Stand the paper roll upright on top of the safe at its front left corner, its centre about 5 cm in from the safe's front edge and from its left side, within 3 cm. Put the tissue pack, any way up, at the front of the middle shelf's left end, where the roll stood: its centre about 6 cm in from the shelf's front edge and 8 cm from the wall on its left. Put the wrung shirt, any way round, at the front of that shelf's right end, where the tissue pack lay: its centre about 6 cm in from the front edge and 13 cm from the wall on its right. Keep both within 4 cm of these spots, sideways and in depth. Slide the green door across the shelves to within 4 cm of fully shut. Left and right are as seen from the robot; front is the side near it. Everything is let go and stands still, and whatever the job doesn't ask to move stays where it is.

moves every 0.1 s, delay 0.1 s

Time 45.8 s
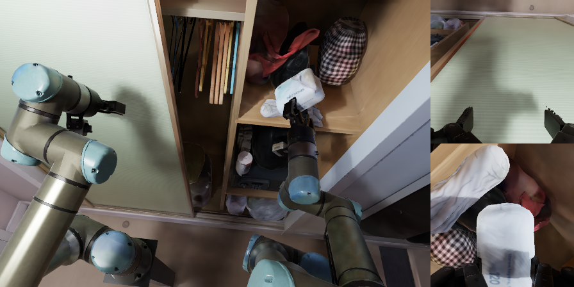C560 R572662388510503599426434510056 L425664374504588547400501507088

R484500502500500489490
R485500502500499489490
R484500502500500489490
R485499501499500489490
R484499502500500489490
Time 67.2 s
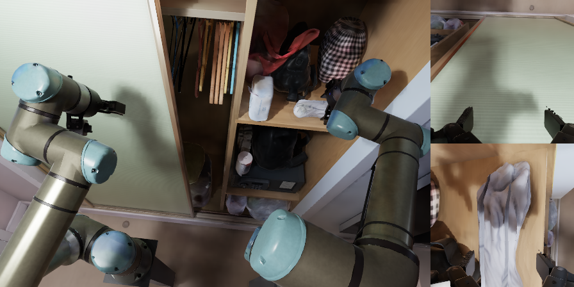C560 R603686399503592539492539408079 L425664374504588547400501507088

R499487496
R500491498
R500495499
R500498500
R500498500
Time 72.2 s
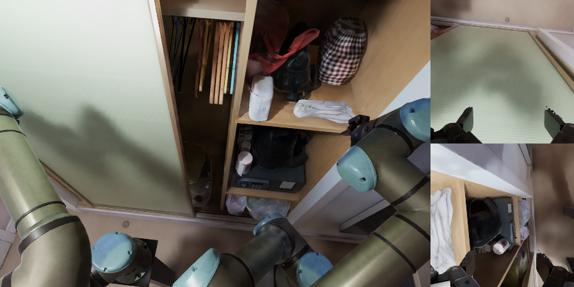C560 R600666346503594534483534408079 L345667365503589546400503500088

L397485547517500499500
L388493537518500500500
L386500525517500501500
L393507513515500503500
L407511502513499503500
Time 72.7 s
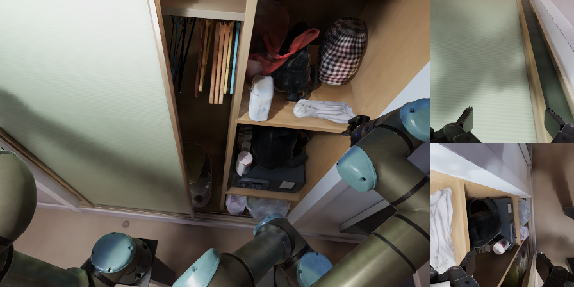C560 R600666346503594534483534408079 L297662383503573568400504501088

L428512496510499503500
L454509495506500502500
L480505498
L495502500
hold
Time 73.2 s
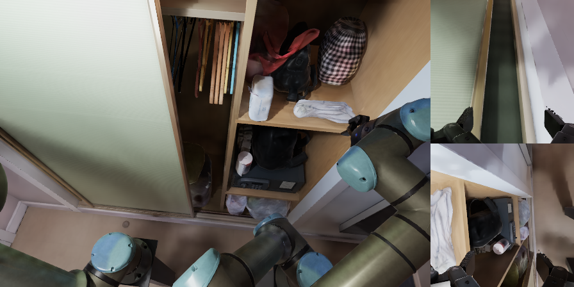C560 R600666346503594534483534408079 L273665382500564576400500501088

hold
hold
L501501505500500500460
L502501509500500500460
L503501514500500500460
L504501515500501500460
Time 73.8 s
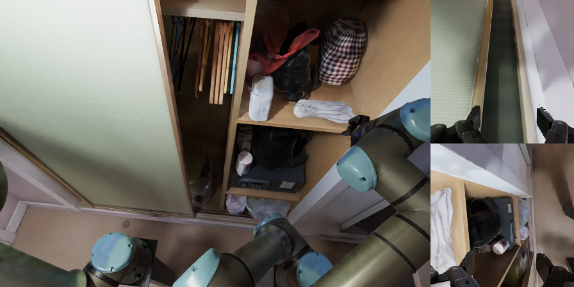C560 R600666346503594534483534408079 L273666384500564576400500501065

L503501516500502500460
L503500516500502500460
L503500516500503500468
L503500516500503500482
L502500516500503500494
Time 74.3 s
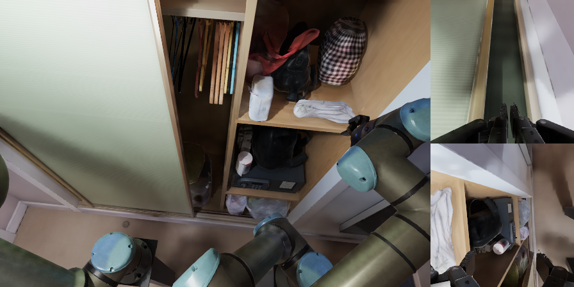C560 R600666346503594534483534408079 L274666391503565576400500504004

L503500516500502500500
L504500516500503500500
L504500515
L508500513500503500500
L512500510
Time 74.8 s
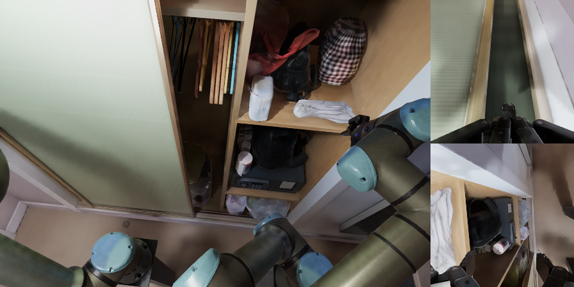C560 R600666346503594534483534408079 L276666398506565576400500508001

L515500505
L516498501
L517497498
L516497498
L518497499
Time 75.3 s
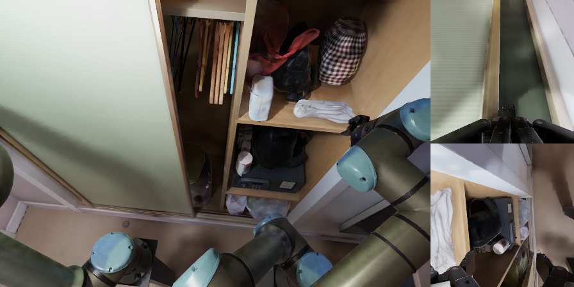C560 R600666346503594534483534408079 L282667399507565576400500509000

L517497499
L518498499
L517498499
L518498499
L518498499
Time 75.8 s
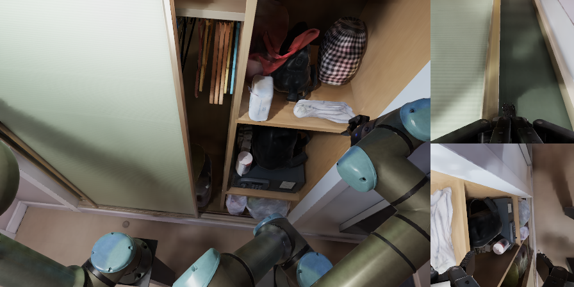C560 R600666346503594534483534408079 L289667399506565576400500509000

L518497499
L517497499
L517497499
L518498499
L518498499
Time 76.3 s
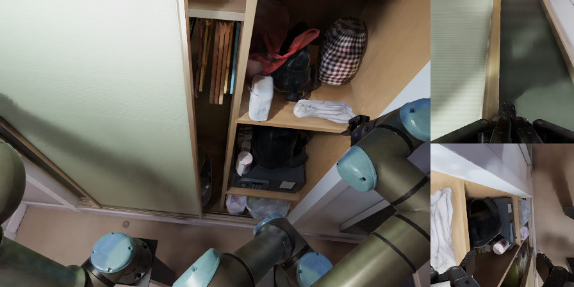C560 R600666346503594534483534408079 L297667398507565576400500509000

L517498499
L517498499
L517498499
L518498498
L517498499
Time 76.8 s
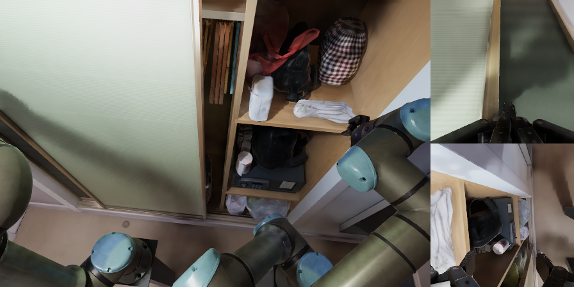C560 R600666346503594534483534408078 L304667398507565576400500509000

L517498499
L518498499
L518498498
L518498498
L516498499
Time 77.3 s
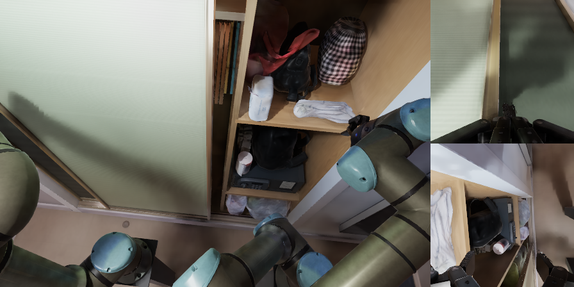C560 R600666346503594534483534408078 L311667397507565576400500509000

L517498499
L518498499
L518498499
L517498499
L517498499
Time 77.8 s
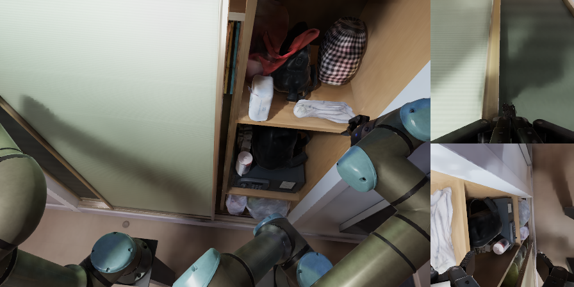C560 R600666346503594534483534408078 L318667396506565576400500509000

L518498498
L517498498
L517498498
L517498499
L518498499
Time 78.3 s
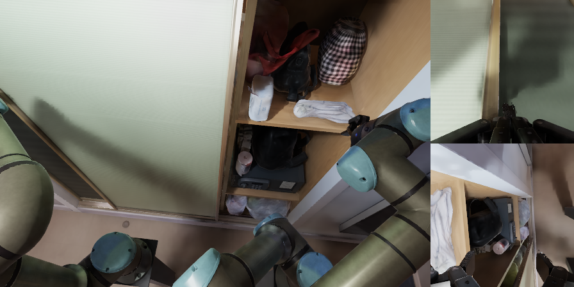C560 R600666346503594534483534408078 L326666396506565576400500509000

L517498499
L517498499
L517498499
L518499499
L518499498
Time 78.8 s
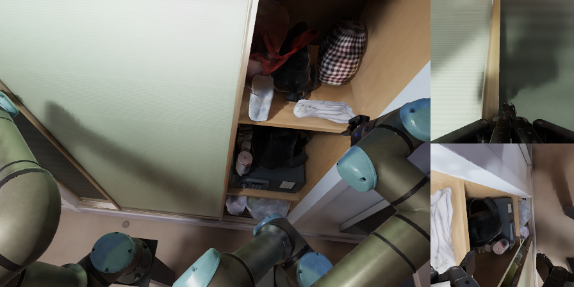C560 R600666346503594534483534408078 L333666395506565576400500509000

L518499498
L517498498
L517498499
L517498499
L517499499
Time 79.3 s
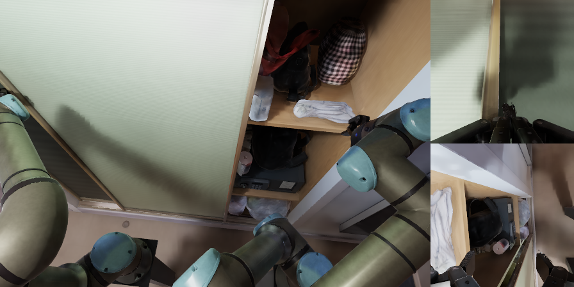C560 R600666346503594534483534408078 L340666394506565576400500509000

L518499498
L518499498
L517499498
L516499499
L517499499
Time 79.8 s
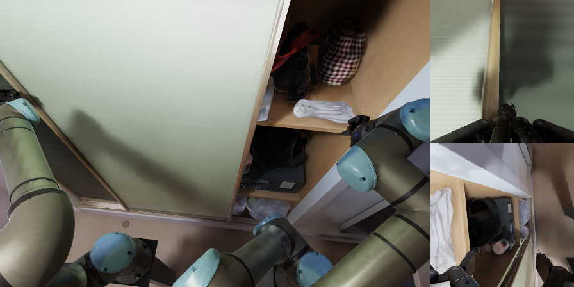C560 R600666346503594534483534408078 L347666394506565576400500509000

L518499499
L517499498
L517499498
L517499498
L518498499
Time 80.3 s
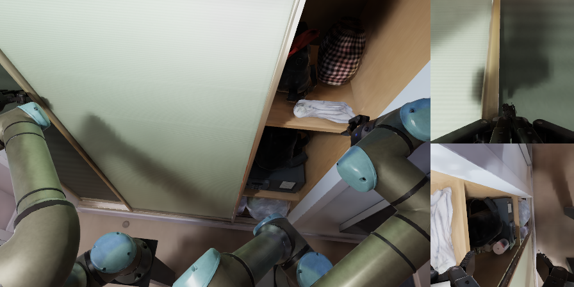C560 R600666346503594534483534408078 L355666393506565576400500509000

L517498499
L517499499
L517499498
L518499498
L517499498
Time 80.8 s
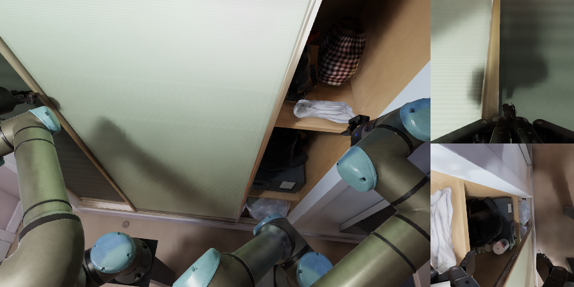C560 R600666346503594534483534408078 L362666392506565576400500509000

L517499498
L517499498
L518499498
L517499499
L516499499
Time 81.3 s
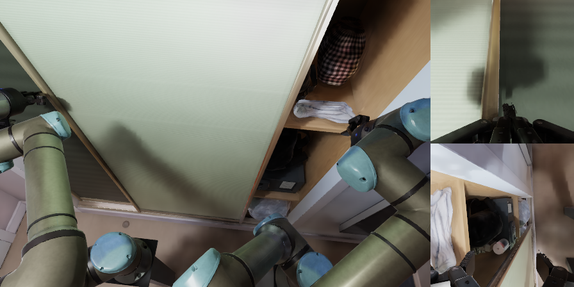C560 R600666346503594534483534408078 L369666392506565576400500509000

L517499499
L517499498
L517499498
L517499498
L517499498
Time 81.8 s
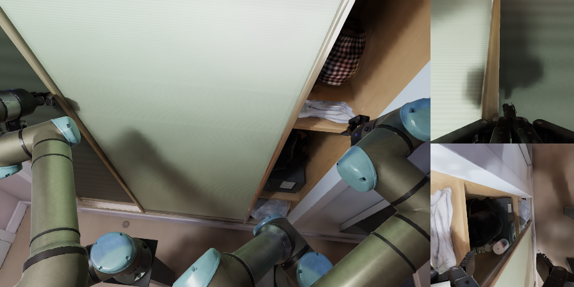C560 R600666346503594534483534408078 L376666391506565576400500509000

L518499498
L517499498
L517500498
L517500498
L517500498
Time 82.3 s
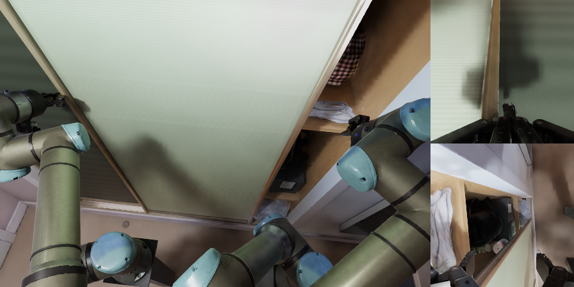C560 R600666346503594534483534408078 L384666390506565576400500509000

L517499499
L517499499
L517500498
L517500498
L517500498
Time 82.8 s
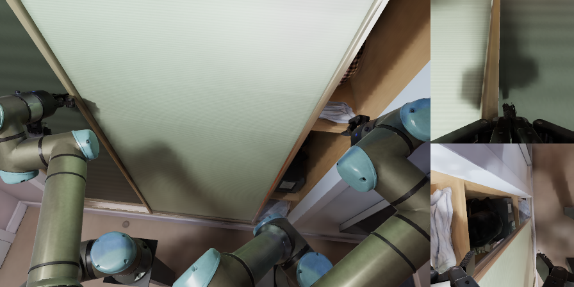C560 R600666346503594534483534408078 L391666390506565576400499509000

L517500498
L517500498
L517500498
L517500498
L516500498
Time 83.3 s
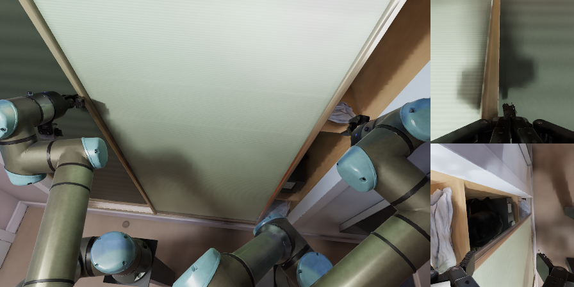C560 R600666346503594534483534408078 L398666389506565576400499509000

L517500498
L517500498
L517500498
L516500498
L516500498
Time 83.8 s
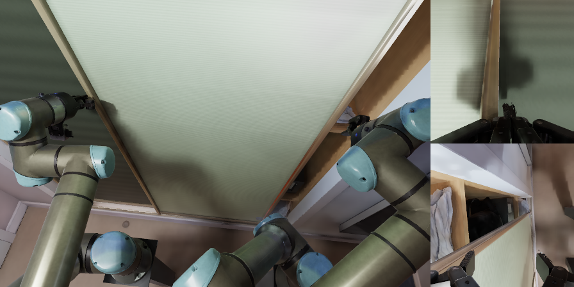C560 R600666346503594534483534408078 L405666389506565576400499509000

L517500498
L517500498
L517500498
L517500498
L516500498
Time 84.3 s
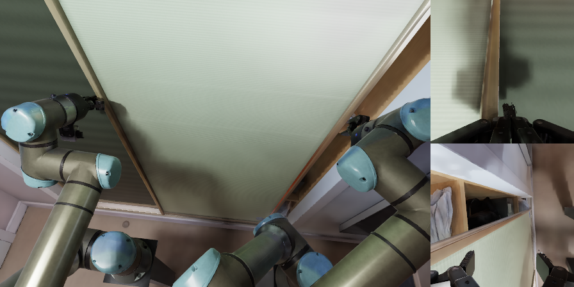C560 R600666346503594534483534408078 L413666388506565576400499509000

L517500498
L516500498
L517500497
L517500497
L517500498
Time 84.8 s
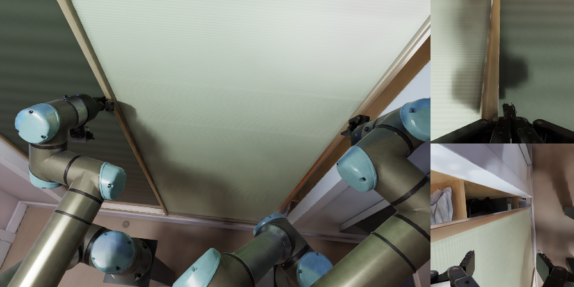C560 R600666346503594534483534408078 L420666387506565576400499509000

L517500498
L516500498
L517501498
L515501498
L511501498
